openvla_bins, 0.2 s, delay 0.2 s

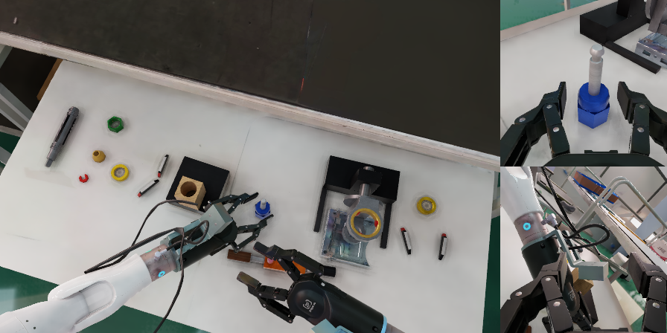R 0 166 694, -87 -47 13, 40 -84 -37, 64. L 27 92 913, 78 -36 51, 55 78 -30, 56. Camera 931, 0 -35 -94

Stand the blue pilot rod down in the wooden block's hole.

128 128 128 60 91 138 174 127 128 129 128 128 128 154
